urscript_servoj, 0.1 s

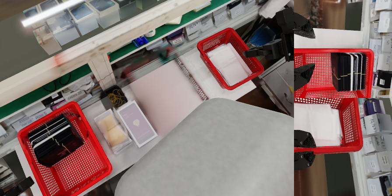R joints -25 -95 67 -93 -96 13 11, 358 -540 81, 49 16 -86, 2 -98 -17, 4. L joints -67 111 -85 -126 122 46 25, 265 413 176, 27 -14 -95, 8 -98 16, 58. Camera 149 38 889, 26 -13 -96, -45 -89 0
servoj([-0.4406, -1.6621, 1.1671, -1.6254, -1.6725, 0.2347, 0.2006]) # right
rq_move(243) # right
servoj([-1.1660, 1.9432, -1.4861, -2.2074, 2.1220, 0.7948, 0.4285]) # left
rq_move(95) # left

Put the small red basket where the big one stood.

servoj([-0.4387, -1.6674, 1.1703, -1.6518, -1.6795, 0.2254, 0.1786]) # right
rq_move(255) # right
rq_move(92) # left
